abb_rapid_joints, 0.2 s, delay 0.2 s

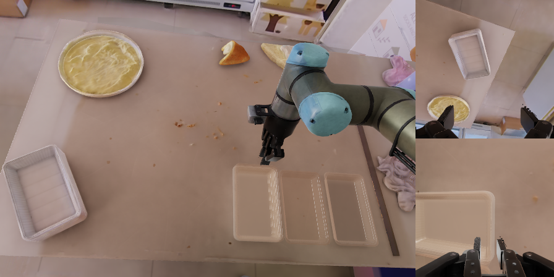R joints 76 -79 112 -102 -89 93, 431 -268 90, -33 10 -94, 90 -26 -34, 24. L joints 72 -127 111 -103 -82 -16, 375 368 426, 48 1 -87, -2 100 0, 87. Camera 246 36 750, 37 -22 -90, -25 -96 13
T_ROB_R: MoveAbsJ [76.2,-79.3,111.7,-102.5,-89.1,93.3], vmax, fine, tool0;
T_ROB_R: g_MoveTo 24.2;
T_ROB_L: MoveAbsJ [72.2,-126.5,111.4,-103.2,-81.7,-15.7], vmax, fine, tool0;
T_ROB_L: g_MoveTo 87.0;

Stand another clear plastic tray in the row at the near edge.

T_ROB_R: MoveAbsJ [76.3,-78.2,115.3,-107.1,-89.1,93.3], vmax, fine, tool0;
T_ROB_R: g_MoveTo 21.8;
